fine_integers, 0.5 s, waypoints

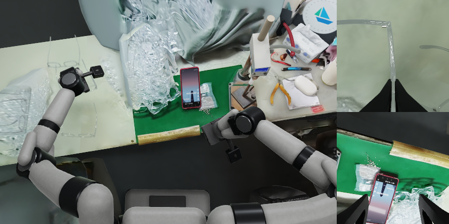R 320 -164 220, 23 12 -97, -45 89 0, 53. L 519 338 101, 2 1 -100, -89 -45 -2, 3. Camera 30 -16 1252, 33 1 -94, 0 -100 -1
32037,-16379,22035,-6688,28109,880,5298,51866,33837,10124,-26660,16325,-234,333

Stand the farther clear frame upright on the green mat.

32046,-16427,22090,-6700,28122,899,5449,50368,33332,16124,-24533,19317,-134,0
